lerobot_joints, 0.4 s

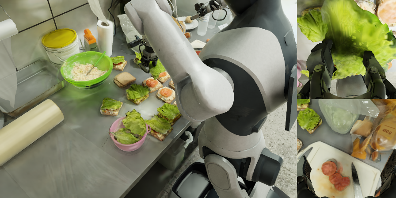R joints -76 -46 124 -107 -22 -26 79, 460 -446 252, 78 32 -53, 37 -93 -1, 121. L joints 136 97 -133 -82 -86 37 -38, 419 -23 149, 9 0 -100, -12 -99 -1, 47. Camera -176 673 872, 46 -53 -72, -76 -65 -1
{"right_j1.pos": -76.2, "right_j2.pos": -46.2, "right_j3.pos": 123.9, "right_j4.pos": -106.6, "right_j5.pos": -22.3, "right_j6.pos": -26.5, "right_j7.pos": 78.6, "right_grip.pos": 100, "left_j1.pos": 136.3, "left_j2.pos": 97.3, "left_j3.pos": -132.9, "left_j4.pos": -81.8, "left_j5.pos": -86.1, "left_j6.pos": 37.1, "left_j7.pos": -37.6, "left_grip.pos": 39}

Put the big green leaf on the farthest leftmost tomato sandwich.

{"right_j1.pos": -76.2, "right_j2.pos": -46.2, "right_j3.pos": 123.9, "right_j4.pos": -106.6, "right_j5.pos": -22.3, "right_j6.pos": -26.5, "right_j7.pos": 78.6, "right_grip.pos": 100, "left_j1.pos": 144.3, "left_j2.pos": 102.1, "left_j3.pos": -131.3, "left_j4.pos": -74.4, "left_j5.pos": -85.7, "left_j6.pos": 36.7, "left_j7.pos": -35.5, "left_grip.pos": 34}
